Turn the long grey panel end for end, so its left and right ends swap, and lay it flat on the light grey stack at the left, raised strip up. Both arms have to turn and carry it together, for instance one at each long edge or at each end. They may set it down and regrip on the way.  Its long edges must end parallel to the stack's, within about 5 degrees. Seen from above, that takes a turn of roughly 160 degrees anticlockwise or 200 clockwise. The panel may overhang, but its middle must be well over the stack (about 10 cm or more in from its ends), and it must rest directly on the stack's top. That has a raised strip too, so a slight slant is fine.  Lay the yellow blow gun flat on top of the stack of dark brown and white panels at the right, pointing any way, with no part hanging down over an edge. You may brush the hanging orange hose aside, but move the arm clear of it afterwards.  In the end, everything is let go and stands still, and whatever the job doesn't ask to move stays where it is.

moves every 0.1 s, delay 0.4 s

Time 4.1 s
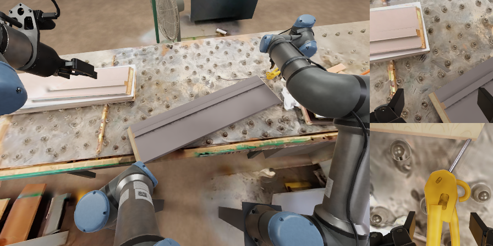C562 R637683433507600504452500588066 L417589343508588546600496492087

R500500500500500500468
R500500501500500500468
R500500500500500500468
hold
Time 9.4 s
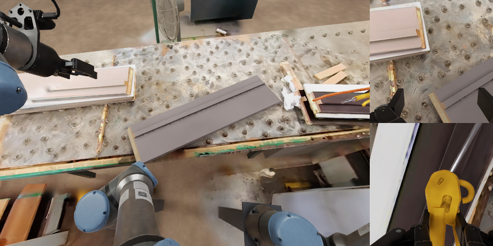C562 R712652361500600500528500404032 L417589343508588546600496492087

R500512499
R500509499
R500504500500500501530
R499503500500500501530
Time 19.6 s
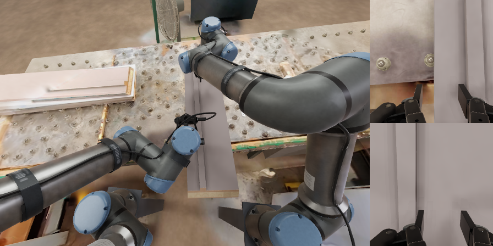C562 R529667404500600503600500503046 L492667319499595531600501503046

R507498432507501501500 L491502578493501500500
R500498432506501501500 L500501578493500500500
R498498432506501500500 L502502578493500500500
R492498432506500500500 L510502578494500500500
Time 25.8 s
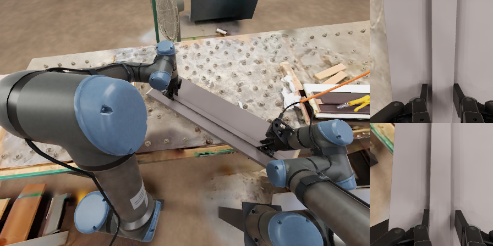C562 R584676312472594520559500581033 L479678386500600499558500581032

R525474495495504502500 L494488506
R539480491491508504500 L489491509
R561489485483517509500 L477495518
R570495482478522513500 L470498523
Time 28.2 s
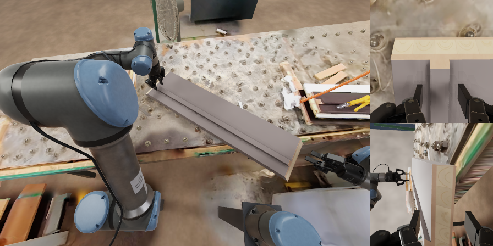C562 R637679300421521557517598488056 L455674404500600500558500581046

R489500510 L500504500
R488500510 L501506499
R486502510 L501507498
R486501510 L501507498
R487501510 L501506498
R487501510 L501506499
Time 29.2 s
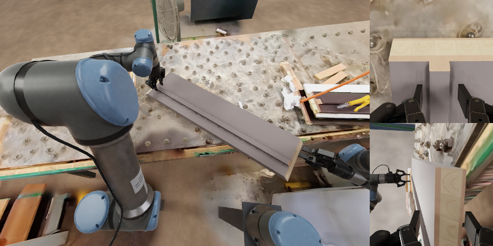C562 R629680307421521558517598488056 L455676404500600500558500581046

R492502506 L501505498
R493502505 L501504499499501500492
R493502504 L501504499499501500492
R493502504 L501503499499501500492
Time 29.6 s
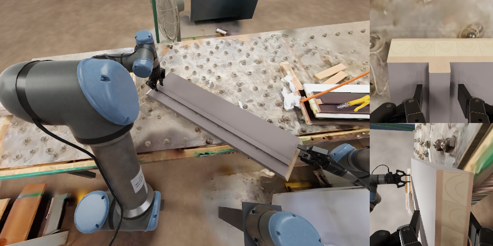C562 R625680310421521558517598488056 L455677404500600500558500581046

R494502504 L501503499
R495502503 L501502499
R497501501 L501502499
R499501500500499500460 L501501499500500500462
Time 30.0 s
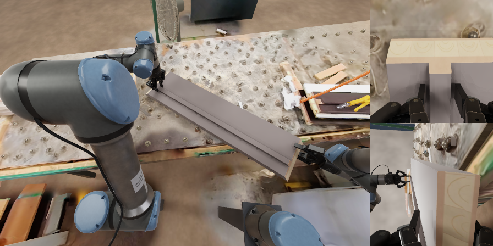C562 R623681311421521558517598488056 L455678404500600500559500581038

R500500500500499500460 L501501499500500500462
R500500500500499500460 L501502499500500500463
R500500501500500500461 L501501499500500500473
R500500501500500500466 L502501498500500500473
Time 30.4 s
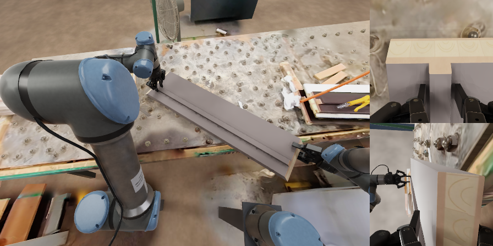C562 R621681312421521558517598488056 L455678404500600500559500581036

R500500501500500500466 L502501498500500500473
R500500500500500500466 L502501498
L502501498
L502501498
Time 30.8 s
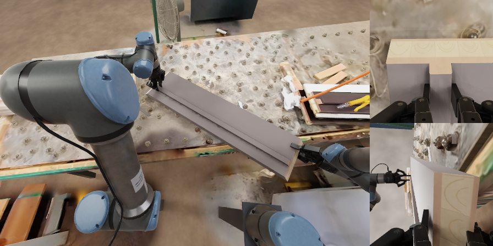C562 R622681312421521557517598488034 L455678404500600500559500581027

L502501498
L502501498
R500499501 L502500498
R500498500 L502498498
R500493500 L502492498
R501489500 L502486498
R501489500 L503484500
R501492500 L503487501
R501496500 L503492501
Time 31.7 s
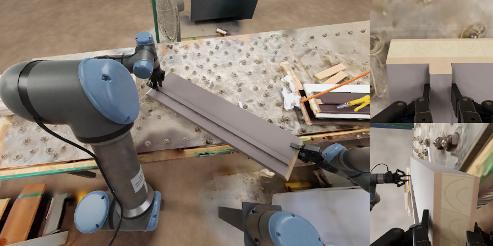C562 R622681312420521557517598487034 L455678404499600500559501581027

R501497501 L503494501
L502496501
L502496501
L502497501
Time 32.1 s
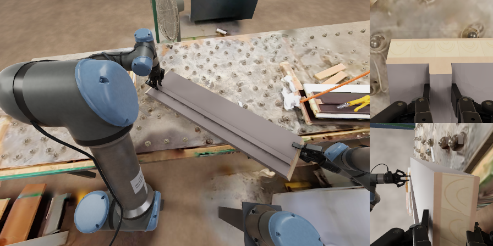C562 R622678312420521557517598487034 L455674403499600499559501581027

L502497501
L502497501
L502497501
L502497501
L502497501
L502498501
L501498500
L501498500
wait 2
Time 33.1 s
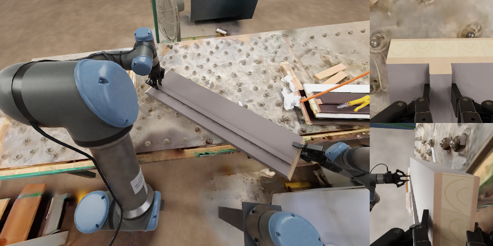C562 R622678312421521557517598488034 L455674404500600500559500581027

hold
R500498500 L501497500
R500496500 L501495500
R500487500 L500486500
R500478500 L500477501
R499466500 L499465501
R499461500 L499460501
R498460504 L494459499500499500490
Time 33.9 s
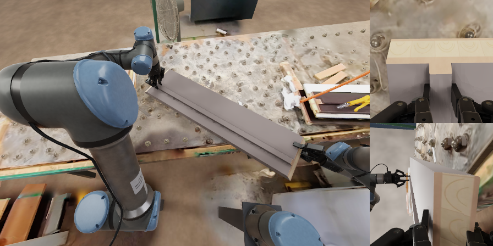C562 R622676312420521557517598488034 L455672404500600500559500581027

R497463507500499500490 L491461498
R491471516500496500490 L479469495500496500490
R488478523500495500490 L472476494500495500490
R479488535500492500490 L456487489500492500490
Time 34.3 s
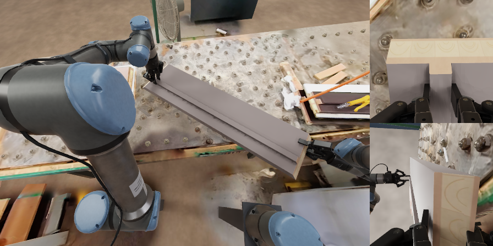C562 R622663312420521557517598488034 L455659404500600500559500581027

R475493542500491500490 L449493486500491500490
R465498553500488501490 L435497482500488500490
R459500559500488501490 L430498481500487500490
R451501565500487501490 L423498480500486500490
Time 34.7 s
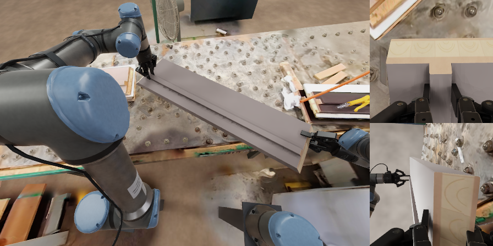C562 R618655319417521552518598489034 L446650402500600499554501584027

R447501567500487500490 L422499480501487500490
R442501568500487500490 L422499481501487500490
R440502567500487500490 L423499482500487500490
R438501564500488500490 L426498484500488500490
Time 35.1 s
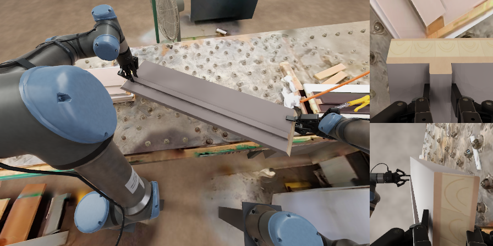C562 R604654340410521539519598492034 L422650395500600499540501592027

R437501563500488500490 L428499485500488500490
R434501560499489500490 L429499488500489500490
R433502559499490501490 L430499490500489500490
R431502555499491500490 L431500492500491500490
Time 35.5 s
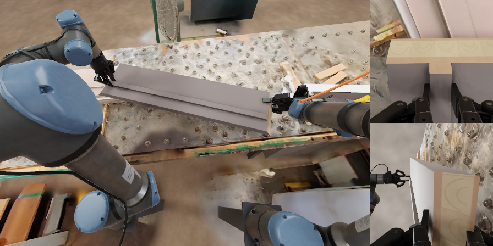C562 R583654364405521524521598495034 L394649389500600499525501597027

R431502554500491500490 L432500494500491500490
R430501551500491500490 L433500497500492500490
R429502550500492500490 L434500499500492500490
R428502547500493500490 L434501501500493500490
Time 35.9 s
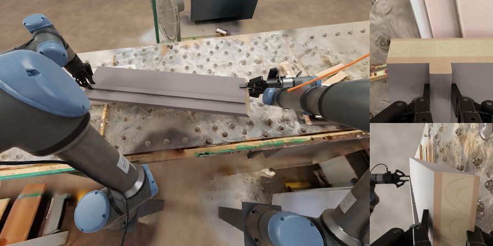C562 R559654386403521511521598497034 L369649385500600500512500599027

R428502545500494500490 L434501502500494500490
R429503542500494500490 L435501505500494499490
R429502540500494500490 L435501506500495499490
R429502538500495500490 L435501510500496499490
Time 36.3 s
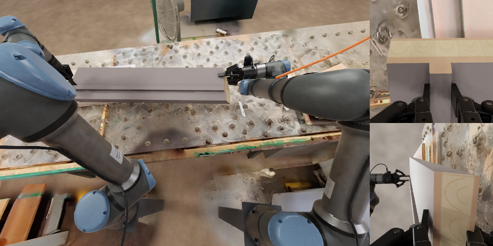C562 R534654404402521502521598500034 L345648384500600500502500600027

R429502536499496500490 L434501511500496500490
R431505532499497500490 L436503514499497500490
R433508530498498500490 L438505515498497500490
R441513524497498500490 L444508515497499500490
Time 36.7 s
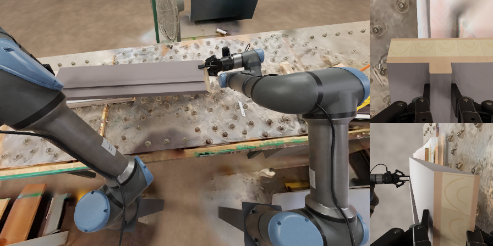C562 R509654420402521495521598501034 L321648387500600500495500600027

R448514521496499500490 L450510514496499499490
R461516514496499500490 L463512511496500499490
R469515511497500500490 L471511510496500499490
R482513505497500500490 L484508505
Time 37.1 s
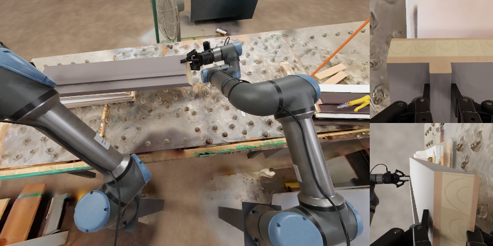C562 R485655431403521492521598500034 L298649393500600498492501600027

R489511503 L490506504498500500490
R495509500 L497504500
R497507500 L498503500
R498505499
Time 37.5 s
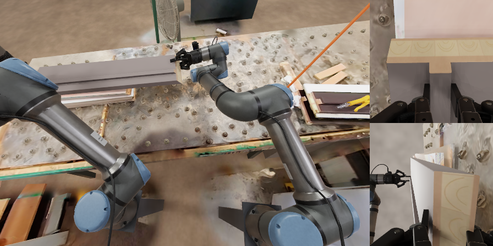C562 R473659436403521490521598496034 L287652397501600494492506599027

R499505499
R499504499
R499504499
R498504499
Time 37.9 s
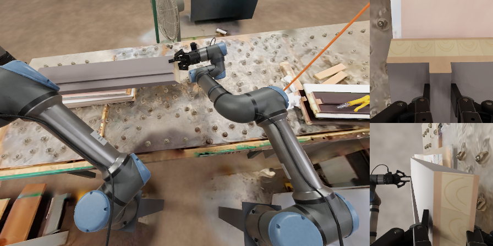C562 R473660436403521490521598495034 L286653397501600493492507599027

R499504499
R499504499
R499504499
R499505499 L500501500
R499507499 L500502500
R498508499 L500504500
R498510499 L500505500
R498509499 L500504500
R499509499 L500504500
R499509499 L500504500
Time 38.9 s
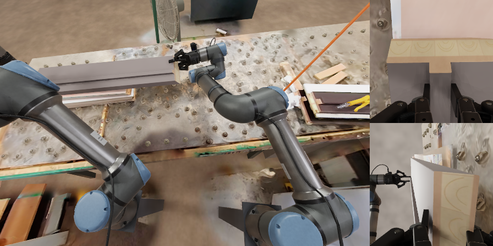C562 R473661436403521490521598495034 L286654397501600493492507599027

R499509499 L500504501
R499509499 L500504501
R499509499 L500504501
R499510499499499499536 L500504500500500500528
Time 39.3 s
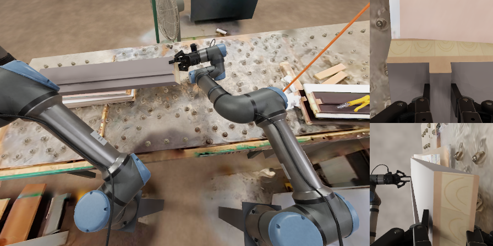C562 R473662436403521490521598495034 L286655397501600493492507599027

R499510499499500499536 L500505500499500499528
R499510500499500499536 L501505499499500499528
R499508500500500500529 L501504499499500499521
R499508500499500500516 L501503499500500500509
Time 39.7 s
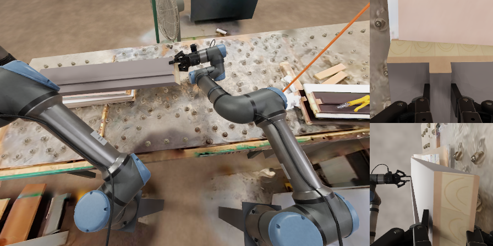C562 R473663436403520490521598496034 L286656397500600494492506599027

R499509499
R499509499
R499509499
R499509499
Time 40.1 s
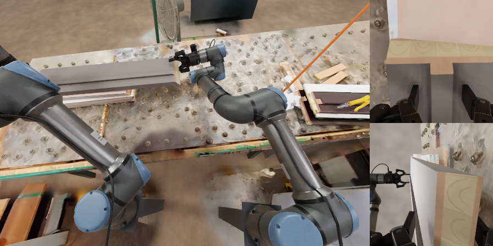C562 R473663436403521490521598496070 L286657397501600493492507599055

R499509499
R499509499
R499509499
R499509499
R499508499
R499509499
R499510499 L500501500
R499510500
R499510500
R499510500 L500501500
R499510499
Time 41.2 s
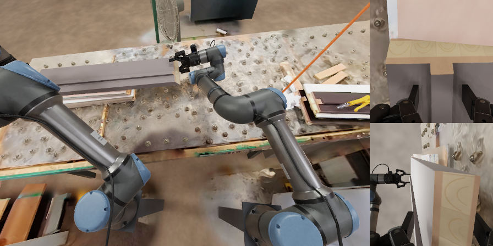C562 R473663436403520490521598496070 L286657397501600493492507599055

R499511499
R499511499 L500501500
R499511499
R499511499
R499511499 L500502500
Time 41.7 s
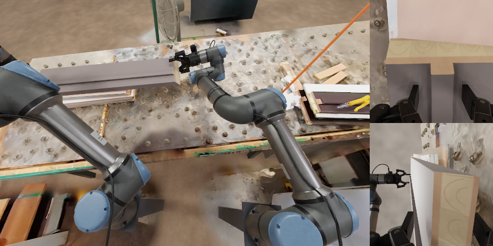C562 R473664436403520490521598496070 L286657397501600493492507599055

R505509500 L500499500
R511507501 L500496500
R530502503 L500483500
R544496504 L499471501
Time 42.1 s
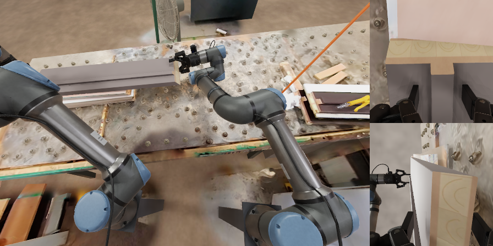C562 R473664436403520490521598496070 L286657397501600493492507599055

R548493502500500498500 L501457500
R542493499501500497500 L503452498
R526488486502499491500 L513452493
R516483475503499486500 L521455489
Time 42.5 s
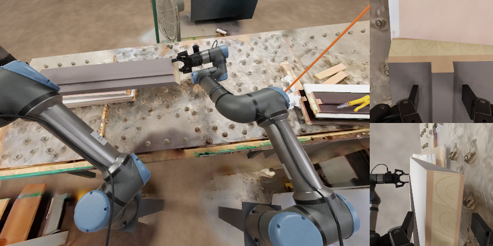C562 R481664437403521490521598495070 L286653397501600493492507599055

R505474458504499478500 L533467484
R502470450505499475500 L538476481
R500466446505499473500 L541489480
R500467449506499474500 L540493480
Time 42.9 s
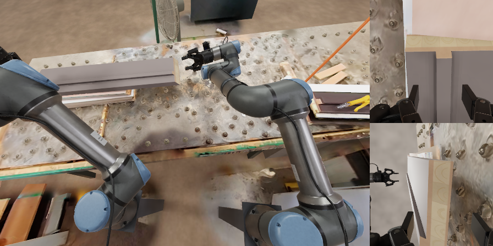C562 R492659433405530489530595497070 L290636394501600493492507599055

R501473458505500478500 L533499484
R501479466504500483500 L527499487
R501489481502500490500 L515499493
R501495489501500494500 L509499496
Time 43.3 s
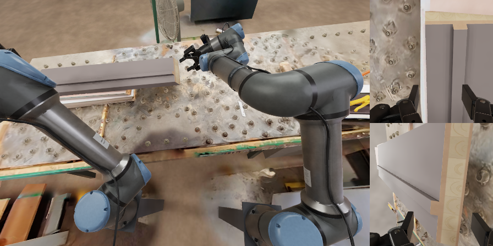C562 R493647415419558491558581503070 L304631387501600493492507599055

R501501497 L502499500
R501501498
R501502500
R501503500
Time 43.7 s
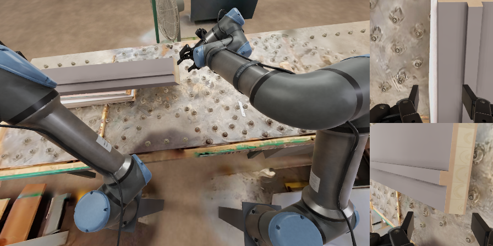C562 R493641406430571493570571506070 L311630383501600493492507599055

R501502500
R501502500
R501502500
R501502500
R501502500
R501502500
R500502500
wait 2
R500501497
R499500494500500498500
R498497480500500493500
R496492469501500489500
R496491457501500485500
R495490455502500484500
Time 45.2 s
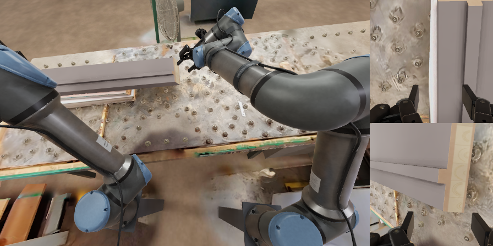C562 R493641405431572493571570506070 L311630383501600493492507599055

R496491459502500486500
R496492465502500488500
R498495479501500493500
R498497487500500496500
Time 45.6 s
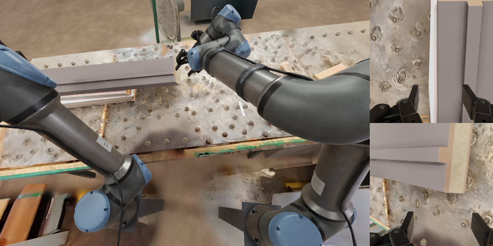C562 R491639392443582494582557506070 L311630383501600493492507599055

R500499496
R499499498
hold
hold
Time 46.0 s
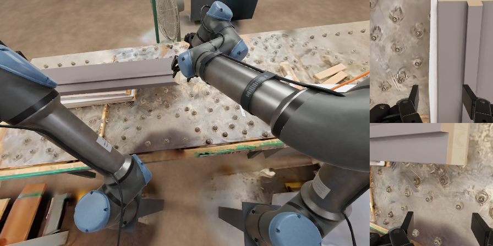C562 R490637383453588496588547507070 L311630384501600493492507599055

hold
hold
hold
hold
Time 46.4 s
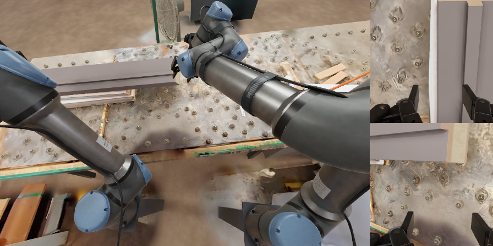C562 R490637382453588495588547507070 L311630384501600493492507599055

hold
hold
hold
hold
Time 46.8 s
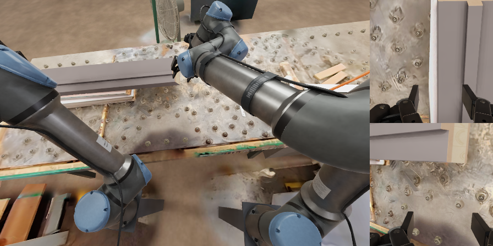C562 R490636382453588495588547507070 L311630384501600493492507599055

hold
hold
hold
hold
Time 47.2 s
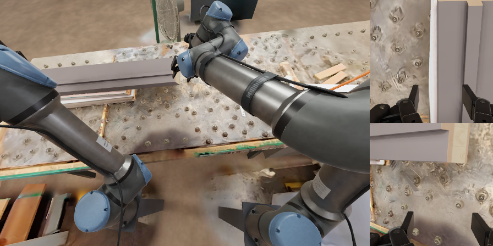C562 R490636382453588495588547507070 L311630384501600493492507599055

done
